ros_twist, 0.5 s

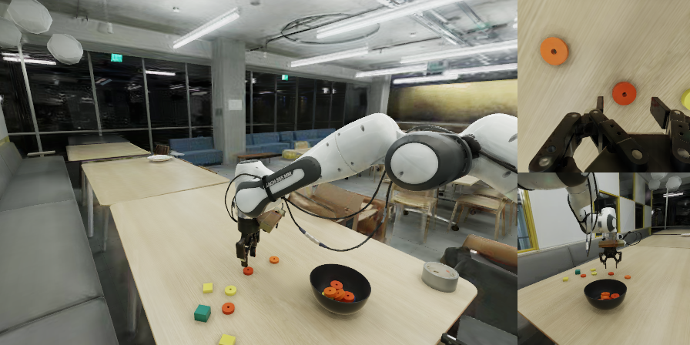R 765 59 50, 0 -1 -100, -38 92 -1, 59. Camera 200 578 550, 69 -69 -24, -71 -71 1

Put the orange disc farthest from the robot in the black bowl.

twist: {linear: {x: -0.001, y: -0.001, z: -0.070}, angular: {x: 0.00, y: 0.00, z: 0.00}}
gripper: {position: 0.059}
